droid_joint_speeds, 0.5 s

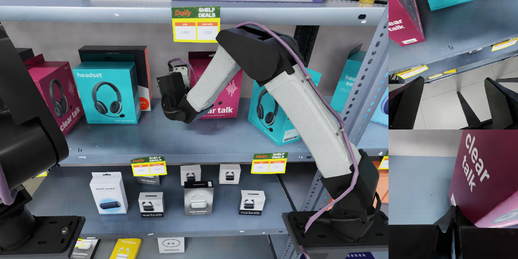R joints 46 137 80 38 56 6, 480 -8 53, 97 -18 -18, -16 -97 17, 0. L joints 56 39 45 -70 56 59, 170 340 201, 82 -27 -50, -30 -95 1, 86. Camera -256 -4 424, 84 -3 -55, -3 -100 1

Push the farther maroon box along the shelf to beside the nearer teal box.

[-0.21, -0.22, -0.45, 0.27, -0.20, -0.06, 1.00, 0.00, 0.00, 0.00, 0.00, -0.01, 0.00, 0.00]
